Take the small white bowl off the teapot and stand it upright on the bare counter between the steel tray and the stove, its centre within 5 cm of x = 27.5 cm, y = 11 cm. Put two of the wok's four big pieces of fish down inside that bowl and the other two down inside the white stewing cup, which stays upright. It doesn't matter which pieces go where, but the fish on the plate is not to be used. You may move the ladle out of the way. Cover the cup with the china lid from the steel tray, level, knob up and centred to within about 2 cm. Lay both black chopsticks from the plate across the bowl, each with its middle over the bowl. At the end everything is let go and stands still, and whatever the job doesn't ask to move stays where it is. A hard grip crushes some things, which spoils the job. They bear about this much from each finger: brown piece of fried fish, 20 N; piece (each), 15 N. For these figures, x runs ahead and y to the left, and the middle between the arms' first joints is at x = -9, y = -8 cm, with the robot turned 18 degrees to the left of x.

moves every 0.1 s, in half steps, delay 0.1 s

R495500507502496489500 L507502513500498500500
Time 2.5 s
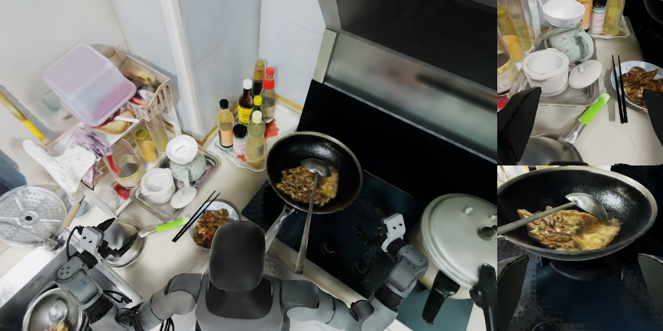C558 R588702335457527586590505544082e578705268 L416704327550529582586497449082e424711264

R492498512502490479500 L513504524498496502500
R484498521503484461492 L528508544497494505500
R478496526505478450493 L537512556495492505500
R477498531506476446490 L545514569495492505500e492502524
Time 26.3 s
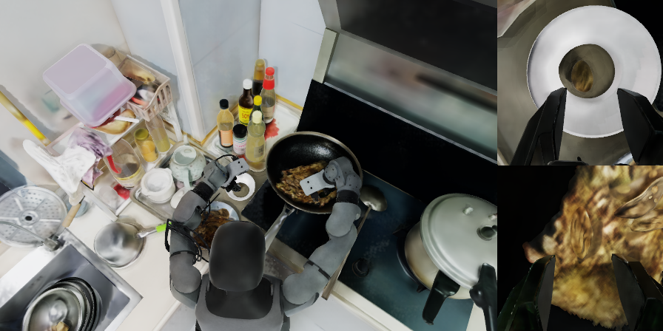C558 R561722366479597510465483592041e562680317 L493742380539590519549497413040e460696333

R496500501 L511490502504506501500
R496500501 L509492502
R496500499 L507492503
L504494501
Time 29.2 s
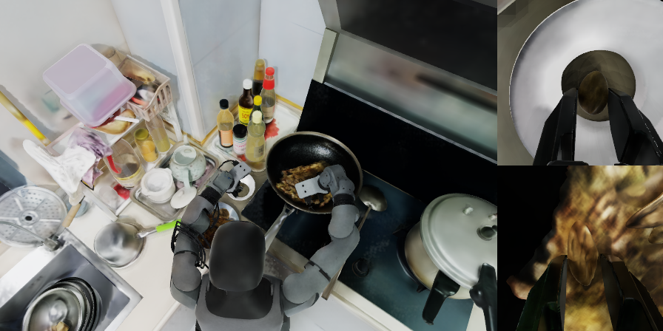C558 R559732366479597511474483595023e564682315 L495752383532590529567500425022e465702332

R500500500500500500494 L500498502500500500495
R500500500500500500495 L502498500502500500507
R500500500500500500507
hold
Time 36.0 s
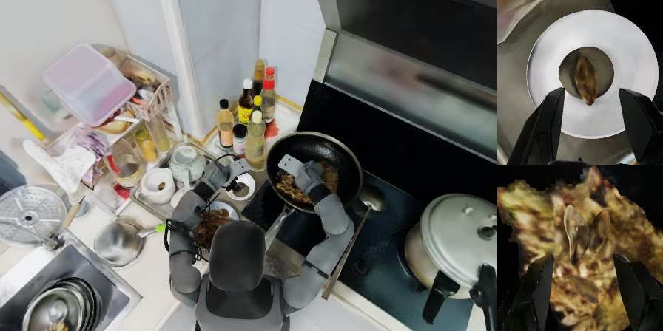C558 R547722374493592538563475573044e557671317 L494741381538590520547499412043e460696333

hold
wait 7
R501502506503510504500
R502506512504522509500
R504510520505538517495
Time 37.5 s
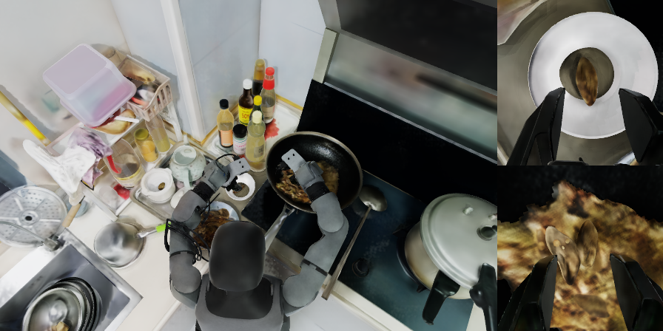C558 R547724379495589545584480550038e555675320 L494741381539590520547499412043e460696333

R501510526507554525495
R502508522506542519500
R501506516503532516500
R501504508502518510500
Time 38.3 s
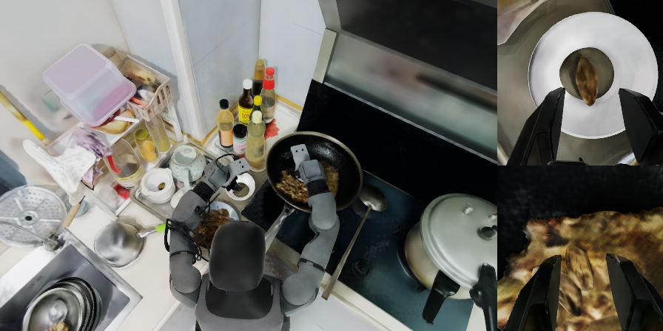C558 R548726385498586551598492517033e552680323 L494741381539590520547499412043e460696333

R499502496
R500502498
hold
hold
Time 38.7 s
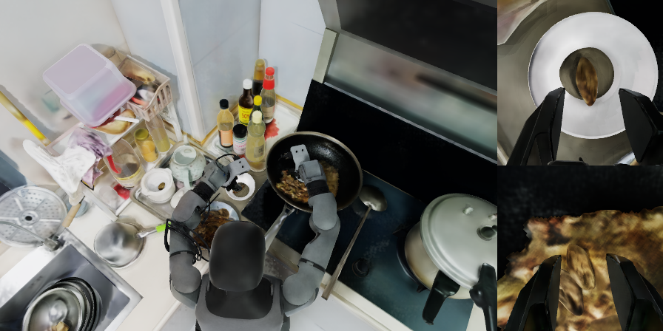C558 R548726384497586551598493518033e552680323 L494741381539590520547499412043e460696333

R498510500 L503514504500488500500
R498518500 L507528507500476500500
R498524500 L510544508498468500496
R494522503500500500500 L511552506496466499500
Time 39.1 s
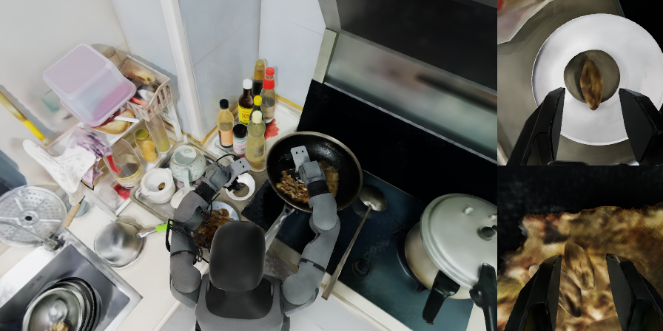C558 R548729384498586550598492517033e552681323 L495744382535590525556501417042e462698332

R497520505 L507548505498478498500
R499520504 L504544501498488498500
R502514502 L502526500
R498508500 L506514499
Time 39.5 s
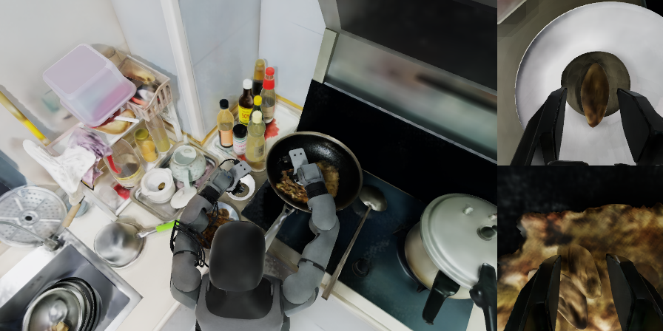C558 R548732384498586551598492517033e552683323 L496751383533590528564500423040e465701332

R498504498498500500495 L502508498498500500495
R500502500498500500495 L502508498498500500495
R500502500498500500494 L503506495498502500494
R502498502500500498494 L504504497500502500494
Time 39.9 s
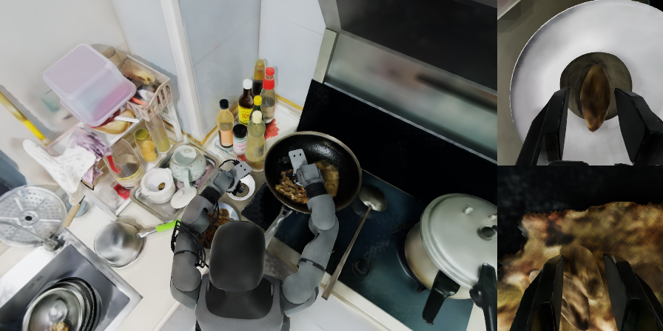C558 R547733384497587550598493517028e552683323 L496751383533590528565500424035e465702332

R502498502502500498494 L504502497500502500494
R500498502502500500494 L502502498500500500494
R498498500502498500494 L500504498500500500494
R498498500500500502494 L500502498500500500494
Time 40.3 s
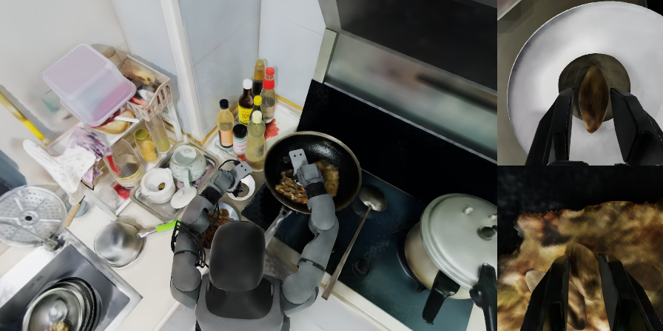C558 R548733384499587550598492517020e552683323 L496751383533590528564500423027e465702332

R498500500500500502494 L500500498498500500494
R500502500500500502494 L498500498498500500494
R498500500500500500494 L496502501500498500494
R498500500500500500495 L498500502500500500495
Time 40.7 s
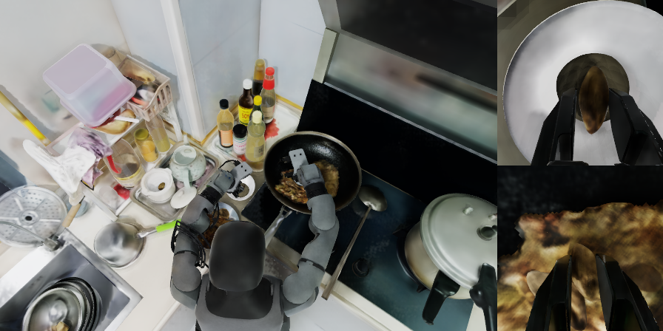C558 R548732384498586551598492517016e552683323 L496752383533590527564500423023e465702332

R500502498498500500507 L498500500500500500507
hold
hold
hold
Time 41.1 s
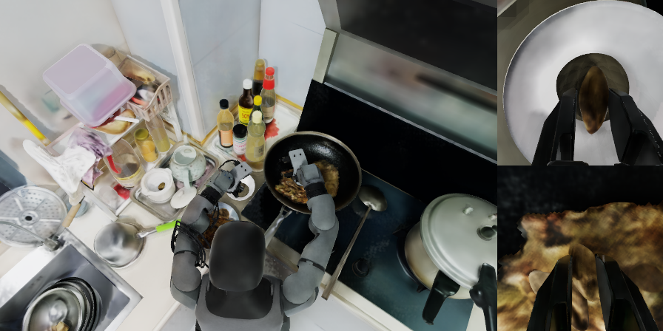C558 R548733384498587550598493518016e552683323 L496752383533590527564500423023e465702332

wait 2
R500470502 L500480500
R500444502 L500458500
R494420499501492494500 L496430499502498498500
R487418494500484490500 L495412495503498495500
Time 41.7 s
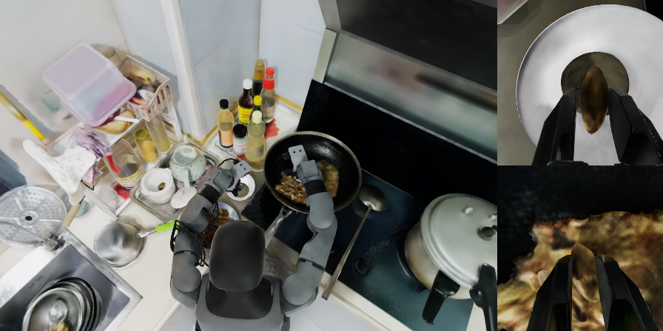C558 R546724385496586551598493520016e549678323 L495746383532590528564501424023e462700332

R468430492500468480500 L477410484508496488500
R455446490501456473500 L463410474515494481500
R445458490501450471500 L440422464517490481500
R437462491503446471500 L433430456517490481500
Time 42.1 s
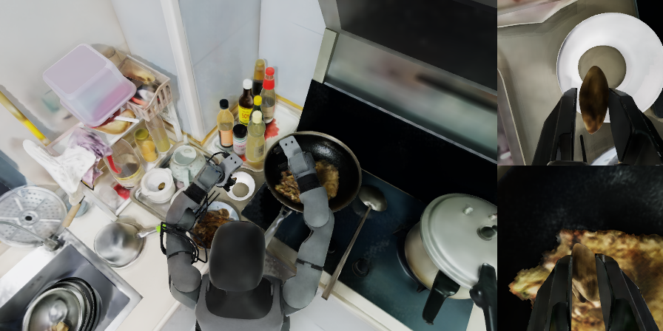C558 R539713384494586551591483538016e546672322 L487734381535587534569501427023e453697331

R438466495507448470500 L422444454514488485500
R436472494509446470500 L414452453512486490500
R429480493511446470500 L412458453513486492500
R428486493513446471500 L410462454510486490500
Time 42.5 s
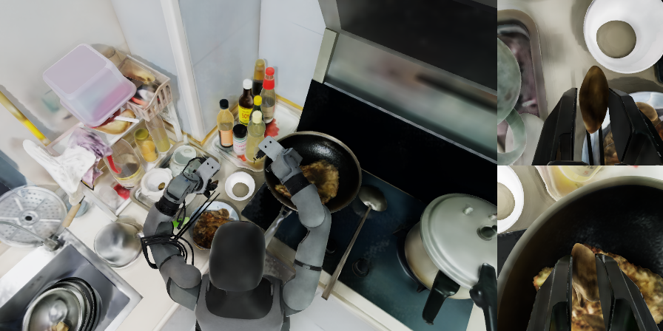C558 R527707383491585551570469564016e542667321 L471727373536583543576502435023e437700323

R424496496513446471500 L409468462510484490500
R424502496515448473500 L405466471508480490500
R430516497515446473500 L401472494507476493500e455460431
R440524497513446473500 L398480511503472495500e472456450
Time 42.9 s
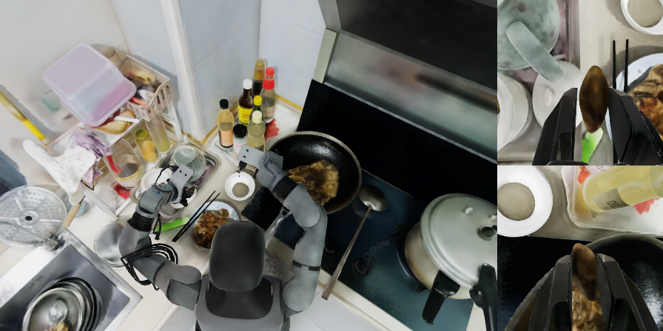C558 R514707381488583554541455579016e539665321 L453724366531581550583502445023e426698311

R449540499511446472500 L396498534497466496500
R457554500509446472500 L396514544491464498500
R467568500505446471500 L388518554489460504500
R474572501505446471500 L387528548485460505500
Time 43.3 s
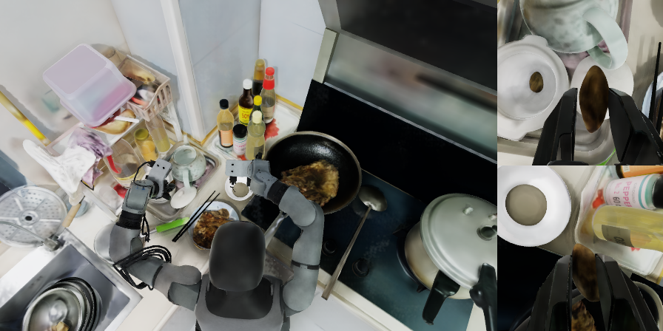C558 R505715381483583553502446584016e538668323 L435722373523581554593499463023e425692309

R476578500505446471500 L405540538483466507500
R478578500505446471500 L422548527485472507500
R476584500503450473500 L453556519487484507500
R479586506502458477500 L472556515491490506500
